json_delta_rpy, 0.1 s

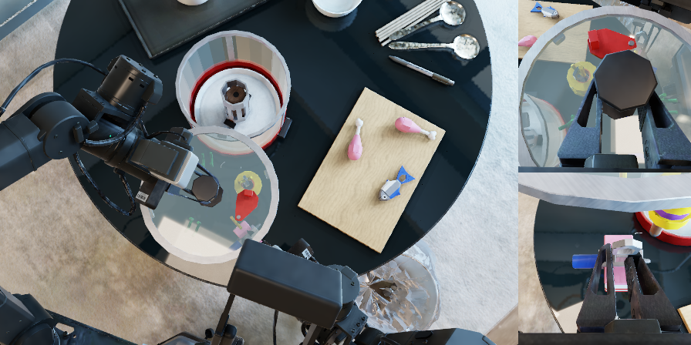R 250 36 193, 42 82 -39, 89 -46 0, 10. L 292 118 293, -8 -82 -57, -100 9 1, 26. Camera 239 19 960, 15 6 -99, 34 -94 0

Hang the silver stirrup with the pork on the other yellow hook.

{"right": {"position": {"x": 1.8, "y": 3.1, "z": 2.2}, "grip": 0.04}, "left": {"grip": 0.00}}
